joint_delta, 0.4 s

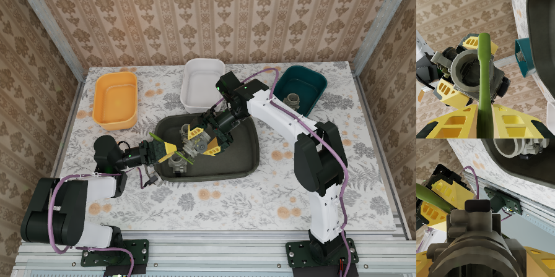R joints 30 116 101 -62 -61 50, 270 48 199, -40 78 -47, -36 -61 -70, 59. L joints -8 82 19 63 72 110, 260 124 186, 23 -97 -1, 32 8 -95, 12. Camera -154 -19 956, 50 4 -86, 1 -100 -5

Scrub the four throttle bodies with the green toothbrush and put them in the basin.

R500497500500501500459 L498517516504498503488
